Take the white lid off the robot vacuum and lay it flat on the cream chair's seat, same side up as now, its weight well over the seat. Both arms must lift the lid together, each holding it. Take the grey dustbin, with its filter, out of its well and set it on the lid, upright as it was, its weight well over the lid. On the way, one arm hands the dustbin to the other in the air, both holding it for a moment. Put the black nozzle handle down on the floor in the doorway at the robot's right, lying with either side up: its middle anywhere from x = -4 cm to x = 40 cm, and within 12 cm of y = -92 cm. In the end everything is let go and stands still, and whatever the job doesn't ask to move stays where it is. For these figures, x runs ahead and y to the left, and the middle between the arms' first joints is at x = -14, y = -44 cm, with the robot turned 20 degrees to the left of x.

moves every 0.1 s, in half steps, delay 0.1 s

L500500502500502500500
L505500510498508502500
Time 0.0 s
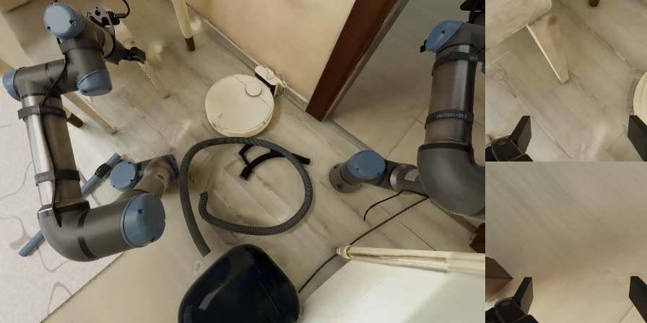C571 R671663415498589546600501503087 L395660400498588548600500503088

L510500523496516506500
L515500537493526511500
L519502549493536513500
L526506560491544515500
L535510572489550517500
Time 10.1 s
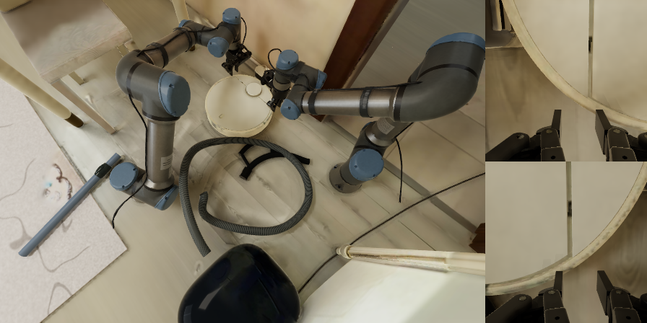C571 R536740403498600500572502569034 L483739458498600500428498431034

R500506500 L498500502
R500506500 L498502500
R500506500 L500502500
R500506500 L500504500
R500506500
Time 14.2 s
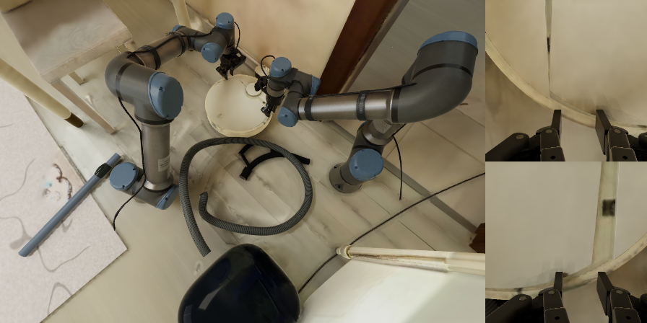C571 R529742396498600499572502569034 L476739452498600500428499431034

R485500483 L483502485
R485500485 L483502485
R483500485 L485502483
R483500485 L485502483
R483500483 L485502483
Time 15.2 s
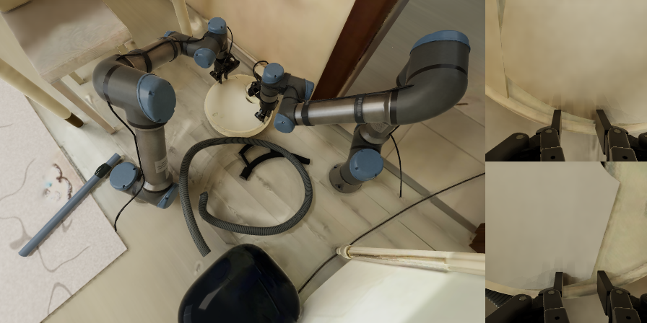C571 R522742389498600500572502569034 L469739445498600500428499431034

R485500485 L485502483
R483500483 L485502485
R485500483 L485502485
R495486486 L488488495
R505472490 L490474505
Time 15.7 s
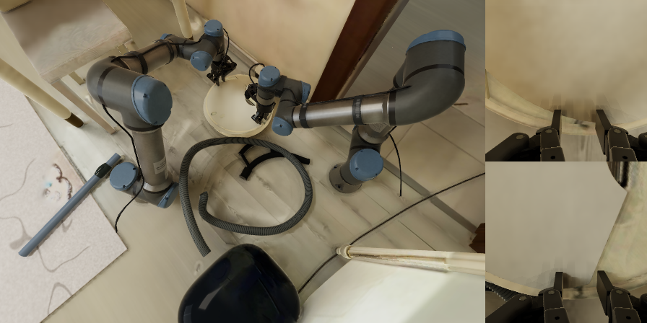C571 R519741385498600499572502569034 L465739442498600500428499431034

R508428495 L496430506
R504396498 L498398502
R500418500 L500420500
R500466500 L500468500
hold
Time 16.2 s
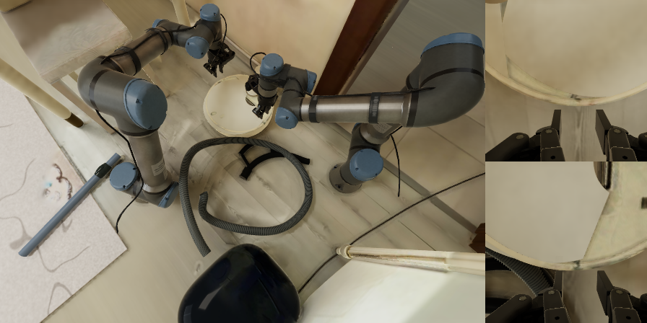C571 R519726385498600500572502569034 L464723443498600500428499431034

L500504500
L500504500
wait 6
L512504501500500500466
L522508504500500500466
L532510506500500498468
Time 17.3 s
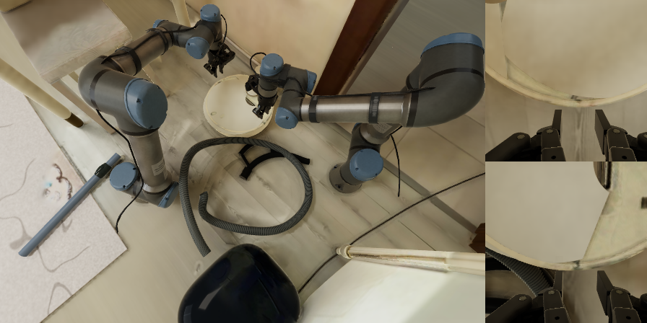C571 R519727385498600500572502569034 L465725443498600500428498431025

L532508506500500498483
L532508506
L532508506
L532510506
L532508506
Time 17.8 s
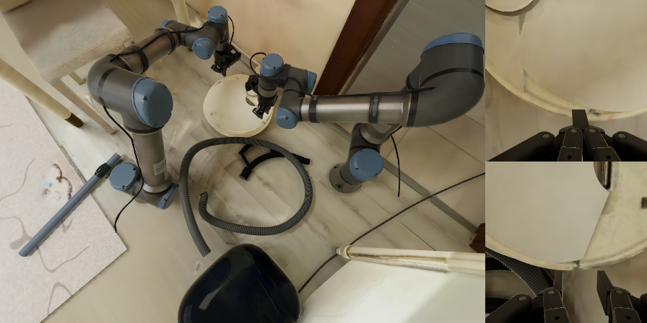C571 R519727385498600500572502569034 L472727444498600500427499431000

L532508506
L532508506
L532510504
L532510504
L532508504
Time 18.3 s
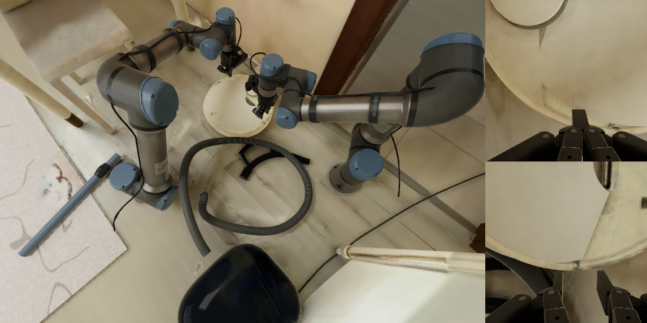C571 R519727385498600500572502569034 L479730445498600500427499431000

L532508506
L532508506
L530510506
L530510504
L528510502
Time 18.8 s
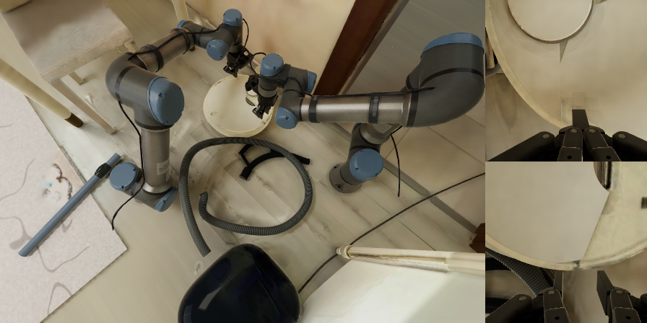C571 R519727385498600500572502569034 L486732447498600500427499431000

L528510502
L524510502
L522508500
L520506501
L518504501
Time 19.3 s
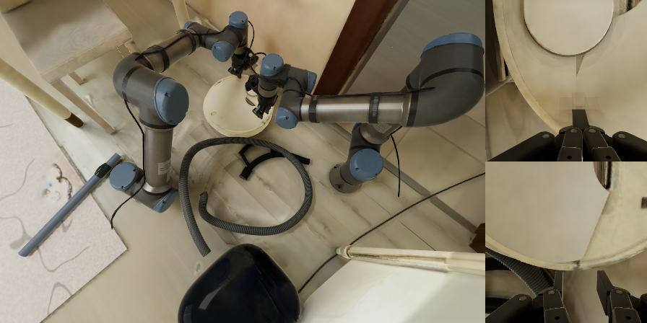C571 R519727385498600500572502569034 L491735447498600500427499431000

L516504501
L514504501
L514504501
L514504501
L514504499
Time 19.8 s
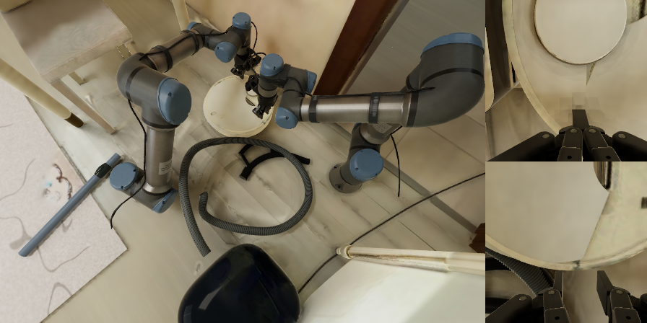C571 R519727385498600500572502569034 L494736447498600500428499431000

L512504499
L510502499
L510502501
L510500501
L508502499
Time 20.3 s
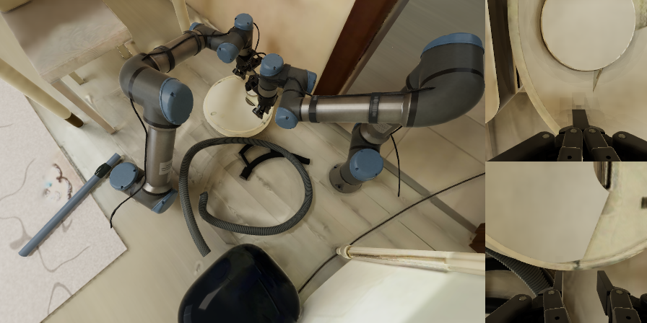C571 R519727385498600500572502569034 L496737447498600500427499431000

L508500499
L508500499
L508500501
L508500499
L508502499
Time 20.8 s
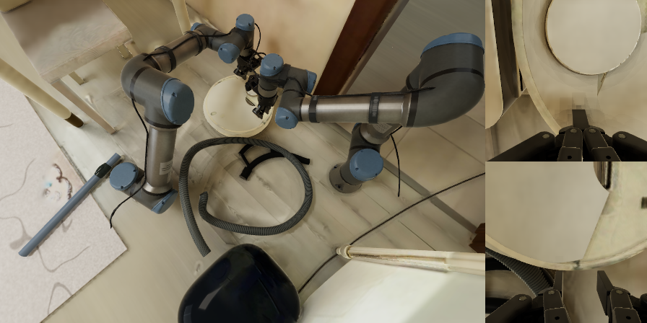C571 R519727385498600500572502569034 L497738447498600500427499431000

L508500499
L508502501
L508500501
L508502499
L506500500
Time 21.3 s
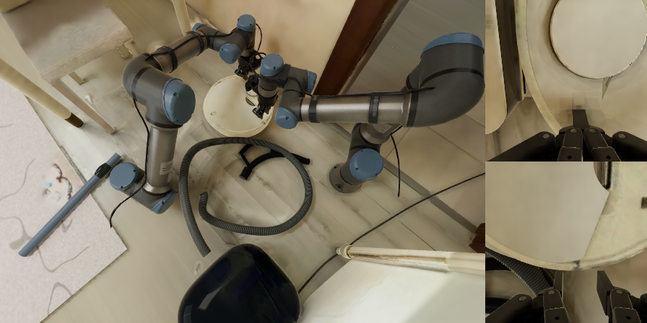C571 R519727385498600500572502569034 L498738448498600500427499431000

L506500500
L504498500
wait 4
L502500500
L500502500
L500504500
L500506500
L500506500
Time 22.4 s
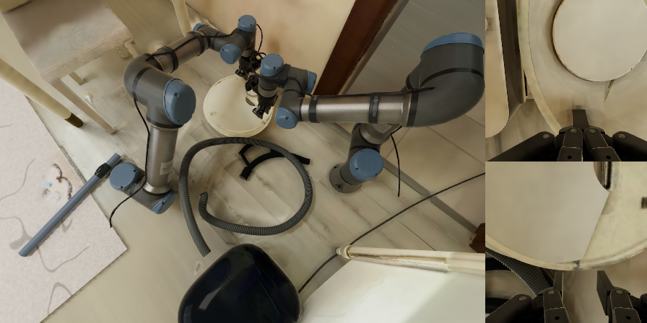C571 R519727385498600500572502569034 L499739448499600500428499431000

L500508500
L500508500
L500508500
L500506500
L500506500
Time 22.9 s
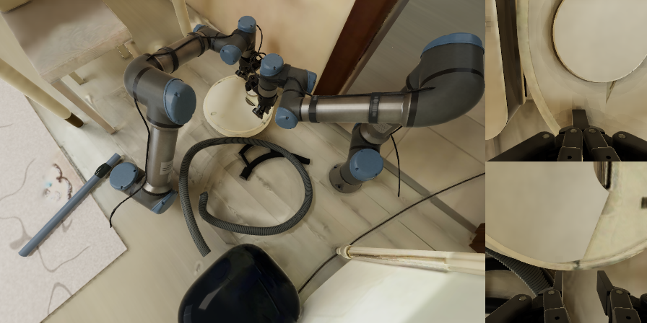C571 R519727385498600500572502569034 L499740448499600500428499431000

L500508498
L500508498
L500508498
L500508500
L500510500
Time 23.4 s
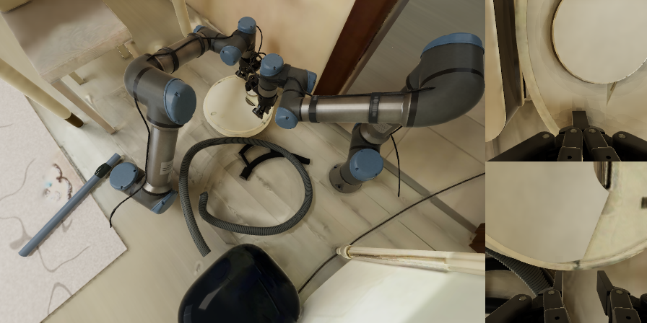C571 R519727385498600500572502569034 L499740448499600500428499431000

L500500500
hold
L500498500
hold
hold
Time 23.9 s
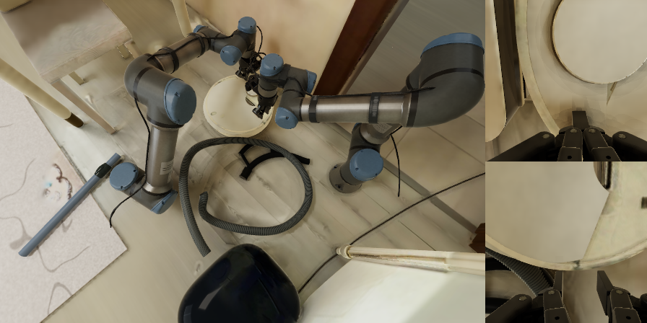C571 R519727385498600500572502569034 L499740448499600500428499431000

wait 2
L498500496
L494500494
L489500491
L487498491
L487498491
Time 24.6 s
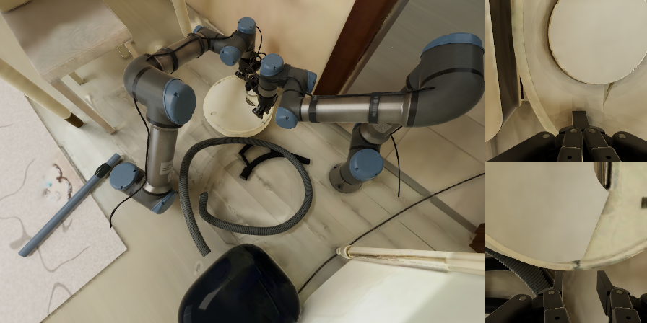C571 R519727385498600500572502569034 L498740447499600500428499431000

L487498493
L488498495
L488498495
L490498497
L492500497
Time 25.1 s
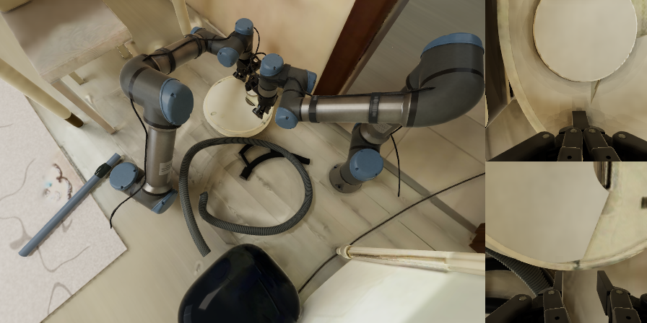C571 R519727385498600500572502569034 L496740445498600500428499431000

L492500499
L492498497
L492498497
L492498497
L492498499
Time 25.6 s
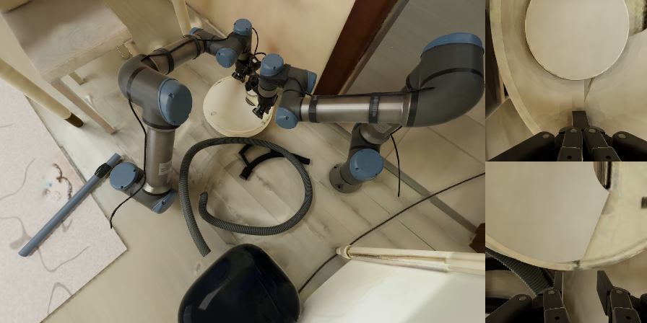C571 R519727385498600500572502569034 L495740445499600500428499431000

L492500499
L494500498
L494498496
L492498497
L492498497
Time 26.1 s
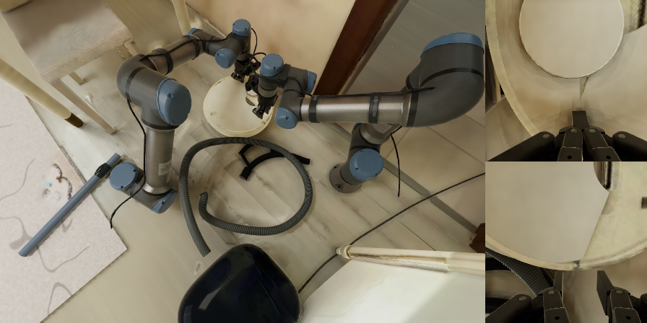C571 R519727385498600500572502569034 L494740444499600500428499431000

L492498499
L494500498
L494498498
L494498498
L496498498
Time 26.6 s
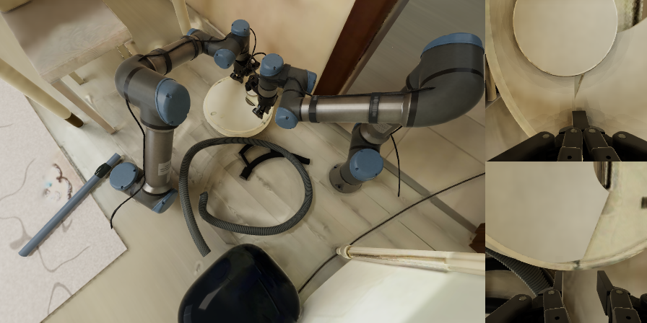C571 R519727385498600500572502569034 L492740444499600500428499431000

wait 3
L494498498
L490498497
L482498497
L480498495
L478498496
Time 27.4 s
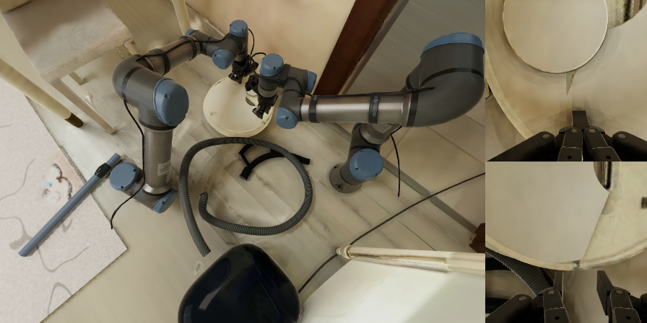C571 R519727385498600500572502569034 L490740443498600500428499431000

L478498494
L478498496
L478498494
L478498496
L478500494
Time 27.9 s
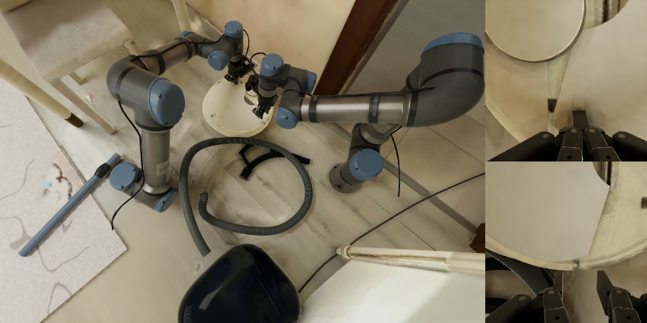C571 R519727385498600500572502569034 L485740441499600500428499431000

L478498496
L478498494
L478498496
L478500496
L479500491
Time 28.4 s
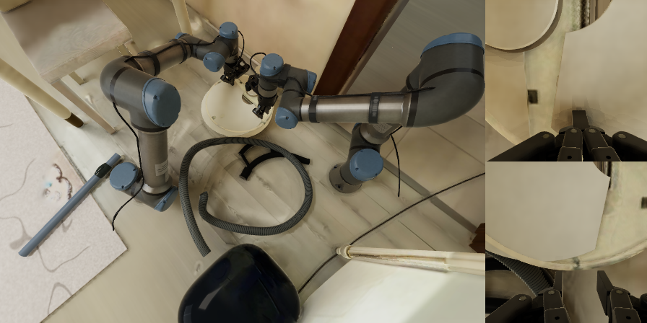C571 R519727385498600500572502569034 L480740440499600500428499431000

L481498487
L483498485
L483498487
L481500485
L483498487
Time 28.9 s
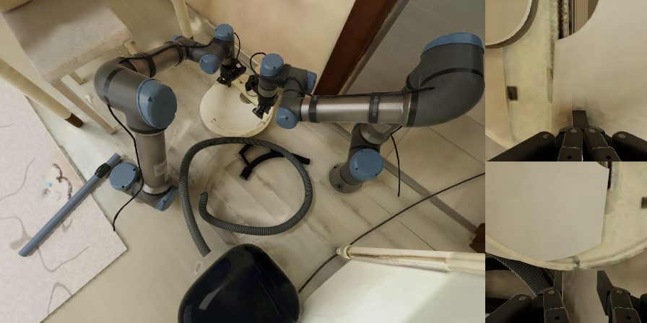C571 R519727385498600500572502569034 L476740437499600500428499431000

L487498491
L489498493
L489500491
L489500491
L489500493
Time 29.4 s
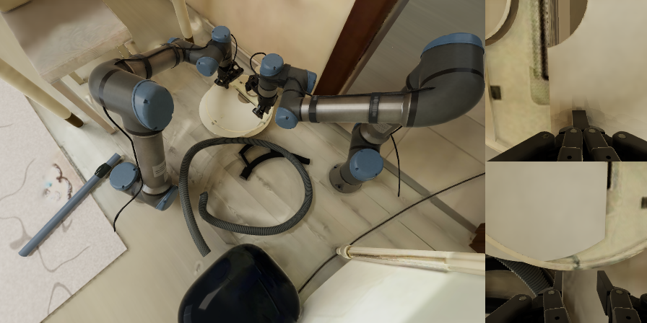C571 R519727385498600500572502569034 L474740435499600500428499431000

L489498493
L489498493
L492498495
L492500495
L492500495
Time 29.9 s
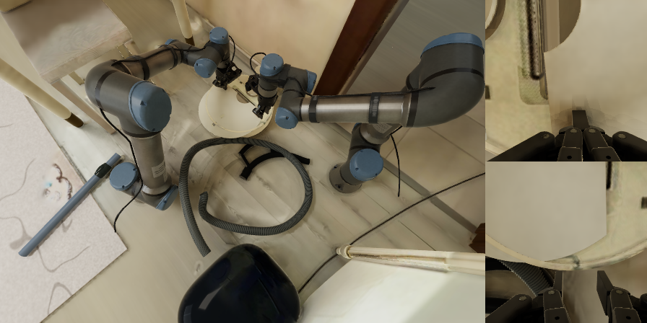C571 R519727385498600500572502569034 L472740433499600500428499431000

L494500494
L494500496
L494500496
L494498496
L496498498
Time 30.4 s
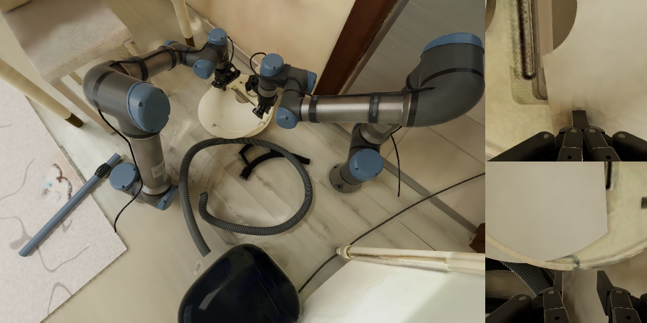C571 R519727385498600500572502569034 L470740432499600500428499431000

L496498498
L496500496
L496500496
L496500496
L494500496
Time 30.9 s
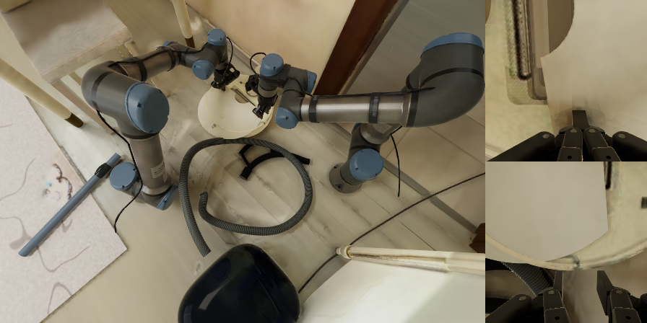C571 R519727385498600500572502569034 L470740431499600500428499431000

L494500496
L494500496
L496498498
L496498498
hold
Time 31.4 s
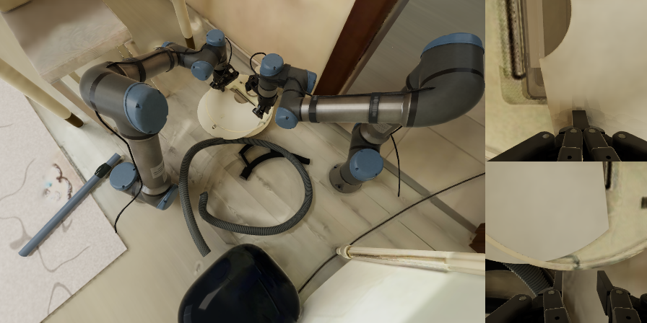C571 R519727385498600500572502569034 L469740430499600500428499431000

hold
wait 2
L500486502502500500514
L502472502502500500512
L491432515500500500533
L482400525500500500521
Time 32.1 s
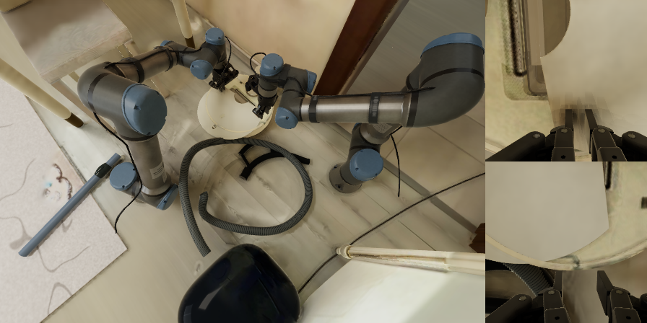C571 R519727385498600500572502569034 L468736430499600500428499431013

L482420523500500500520
L493466509500500500508
hold
hold
hold
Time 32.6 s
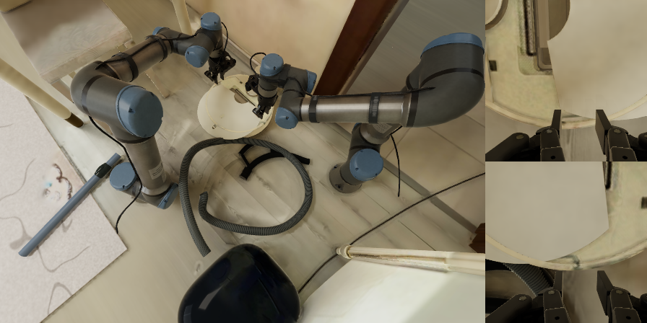C571 R519727385498600500572502569034 L466725433498600500428499431034

L483508489494494498500
L437524452478478494500
L383542396455452487500
L355544342436430480500
L362536305426414475500
L396518297424410473500
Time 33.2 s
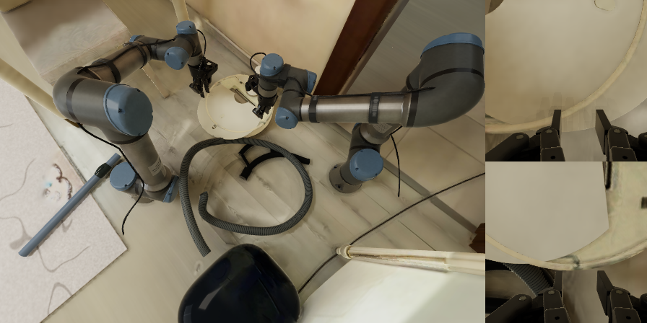C571 R519727385498600500572502569034 L445732413512595472452481415034

L437500316430412473500
L472490358442426476500
L492490412463450485500
L499494462483478493500
L501498490496494498500
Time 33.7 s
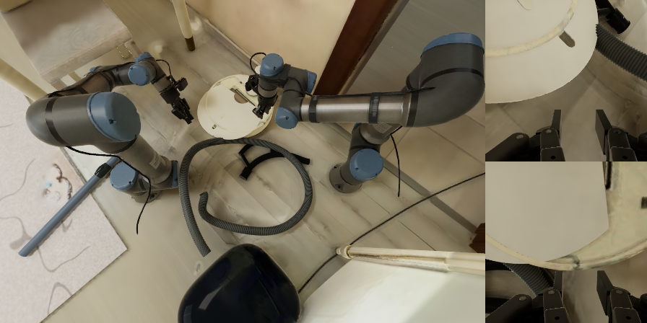C571 R519727385498600500572502569034 L434732379550571451495446416034

hold
hold
hold
L501510492494492496500
L508530471473472488500
L519548449448446476500
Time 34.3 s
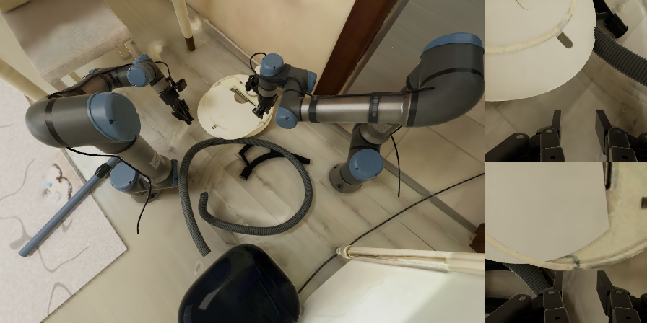C571 R519727385498600500572502569034 L434733378554568451498443418034

L534552440425422463500
L545536449413406456500
L548516471409400454500
L542496493415406458500
L531488510431422465500
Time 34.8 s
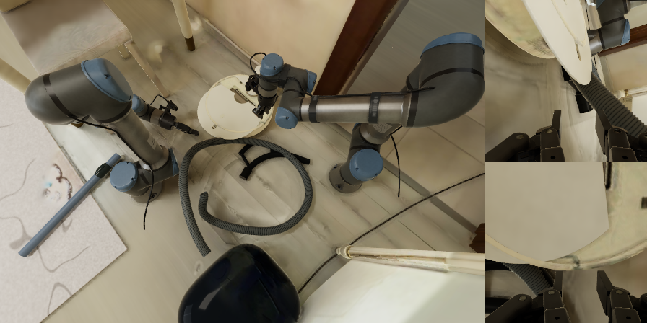C571 R519727385498600500572502569034 L443741368595519475511405472034

L519488513454450475500
L507494508479478487500
L502500502494494496500
hold
hold
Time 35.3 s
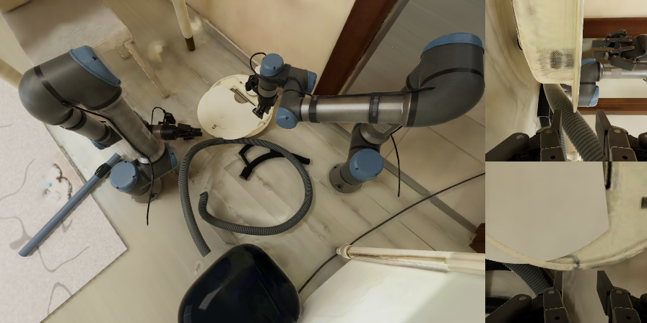C571 R519727385498600500572502569034 L446739369600502501502400500034

hold
hold
R496504494504498494500
R487514479513494479500
R471524458525486462500
R454524437541476449500
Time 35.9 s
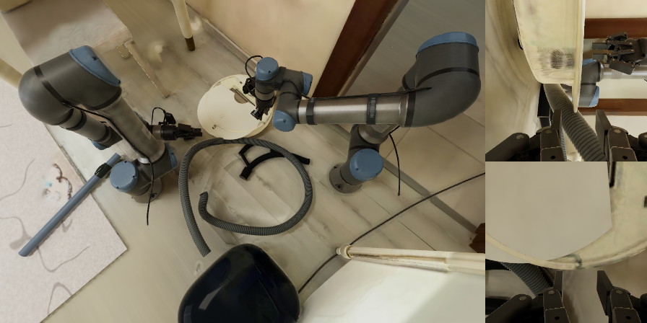C571 R518728382506600504570493571034 L446739369600502502502400500034

R437512424556466444500
R420494411567456447500
R407478404571450457500
R401466399566448469500
R409466406555454480500
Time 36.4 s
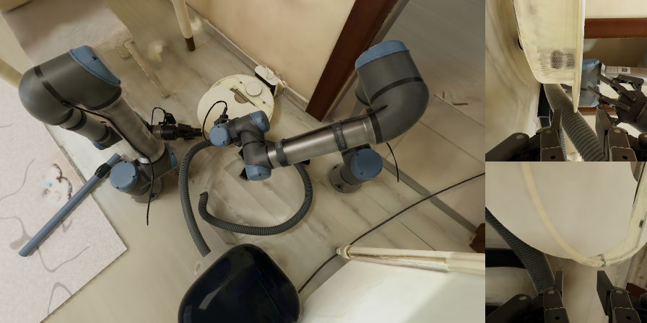C571 R502728364533577555534437569034 L446739369600502502502400500034

R437476432535468490500
R472490468516486497500
R493498492
hold
hold
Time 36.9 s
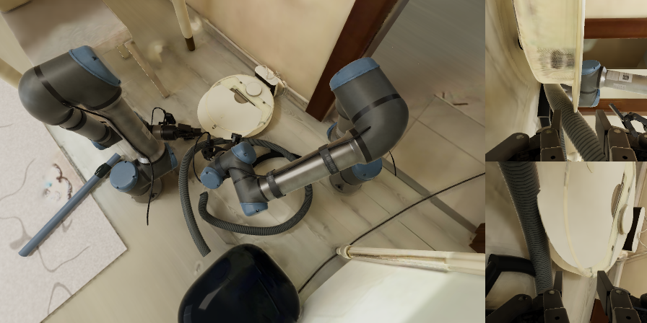C571 R492724353525562574518421559034 L446739369600502502502400500034

hold
R498502500504500498500
R490506503510504495500
R480512505519510491500
R470520508527514488500
R465526510535514486500
R459532513539512485500
